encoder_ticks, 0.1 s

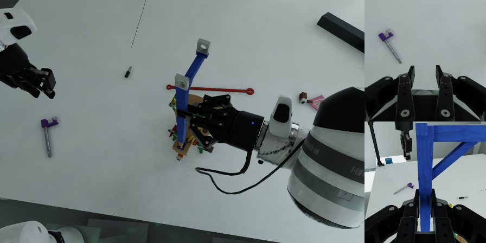R joints 50 -29 -5 -145 122 153 -133, 359 30 373, 31 94 -17, 95 -31 0, 17. L joints 26 -34 -22 -130 -12 99 11, 392 417 312, 0 0 -100, 5 -100 0, 40. Camera 140 8 756, 45 5 -89, 14 -99 1
2619,1713,1996,399,3434,3789,538,17,2349,1660,1800,568,1909,3170,2168,40

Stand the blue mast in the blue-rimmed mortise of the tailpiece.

2615,1716,1998,394,3442,3785,530,0,2349,1660,1800,568,1909,3170,2168,40
